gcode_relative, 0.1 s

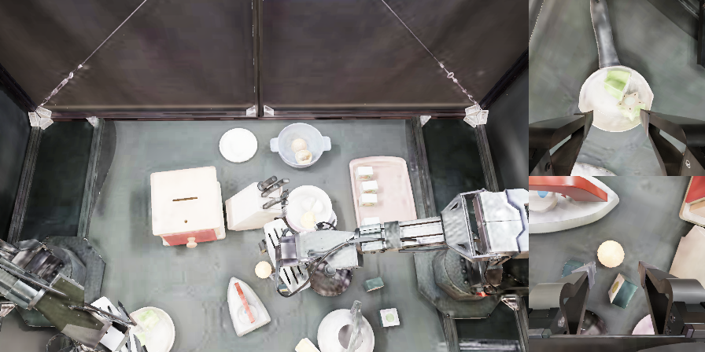R 20 -20 65, 6 28 -96, 91 37 17, 46. L -131 260 97, 1 0 -100, 84 53 1, 51. Camera -169 1 1036, 38 -1 -92, -2 -100 1

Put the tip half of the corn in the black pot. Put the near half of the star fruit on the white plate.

T1 G91 G1 X0.0 Y0.0 Z0.0 A0.0 B0.0 C0.0 S46.5
T2 G91 G1 X-0.3 Y1.3 Z-4.8 A0.1 B0.2 C0.4 S56.0
